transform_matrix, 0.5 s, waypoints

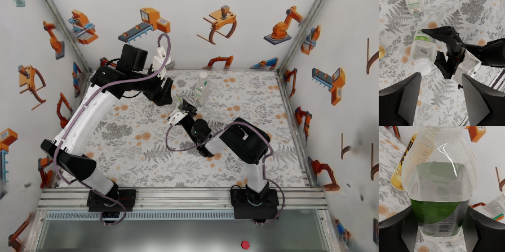R 379 19 165, 83 54 15, 36 -72 59, 55. L 311 62 324, 40 -65 -65, -78 -62 14, 59. Camera -168 -19 944, 49 -1 -87, -1 -100 1
right matrix: -0.427 0.358 0.830 0.379 0.440 -0.720 0.537 0.019 0.790 0.594 0.149 0.165; gripper: 0.055
left matrix: 0.489 -0.777 0.397 0.311 -0.454 -0.615 -0.645 0.062 0.745 0.136 -0.653 0.324; gripper: 0.059

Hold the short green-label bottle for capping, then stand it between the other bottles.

right matrix: -0.174 0.177 0.969 0.453 0.234 -0.948 0.216 0.032 0.956 0.264 0.124 0.126; gripper: 0.050
left matrix: 0.642 -0.669 0.375 0.288 -0.330 -0.682 -0.652 0.092 0.692 0.295 -0.659 0.336; gripper: 0.060
